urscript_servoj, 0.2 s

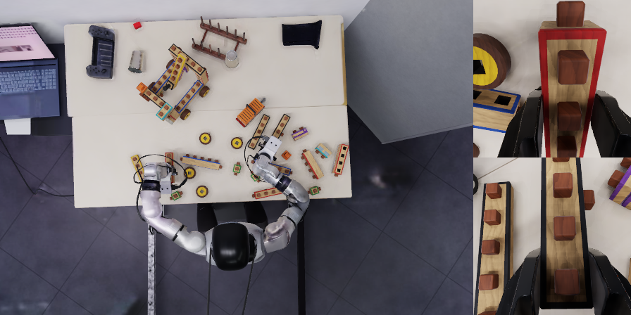R joints -51 -42 51 -3 102 1 -83, 358 -186 48, 59 -39 -71, -57 -82 -2, 31. L joints -92 69 -94 31 61 -78 -11, 273 252 51, -2 -2 -100, 5 100 -2, 31. Camera 240 -24 1505, 5 -1 -100, -9 -100 0
servoj([-0.8944, -0.7331, 0.8817, -0.0574, 1.7883, 0.0183, -1.4456]) # right
rq_move(159) # right
servoj([-1.6129, 1.2004, -1.6450, 0.5477, 1.0661, -1.3564, -0.1924]) # left
rq_move(159) # left

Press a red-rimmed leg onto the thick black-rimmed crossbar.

servoj([-0.7431, -0.7593, 0.7945, -0.5005, 1.6483, -0.0033, -1.5160]) # right
rq_move(255) # right
servoj([-1.7026, 1.1017, -1.8079, 0.7443, 0.2488, -1.3268, -0.6179]) # left
rq_move(255) # left
